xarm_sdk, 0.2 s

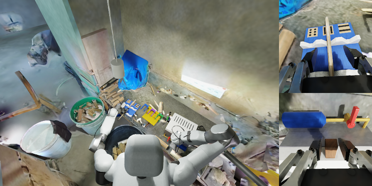R 356 -356 120, 37 -24 -90, 54 84 0, 38. L 748 200 95, 68 -35 -65, -51 -86 -7, 57. Camera -110 18 1335, 67 2 -74, 4 -100 1
right.set_servo_cartesian([356.1, -355.9, 119.6, 179.9, 26.2, 147.1])
right.set_gripper_position(321)
left.set_servo_cartesian([748.4, 200.5, 94.6, -173.9, -49.5, -35.6])
left.set_gripper_position(479)

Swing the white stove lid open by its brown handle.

right.set_servo_cartesian([360.7, -359.1, 107.9, 179.9, 26.2, 147.0])
right.set_gripper_position(226)
left.set_gripper_position(469)
